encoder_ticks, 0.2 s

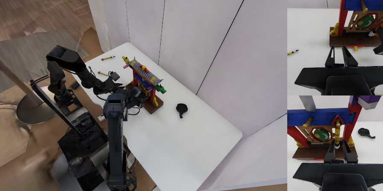R joints 49 133 -41 -70 -47 18, 390 -65 114, 97 -1 -25, -1 -100 0, 25. L joints -53 117 -38 -34 44 -35, 325 92 112, 85 1 -53, 1 -100 -1, 25. Camera 30 -471 900, 37 43 -82, 76 -65 0
2609,3566,1578,1254,1514,2249,25,1445,3375,1614,1659,2552,1655,25

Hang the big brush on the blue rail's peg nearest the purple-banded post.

2656,3530,1623,1261,1479,2272,25,1468,3295,1639,1690,2535,1677,25
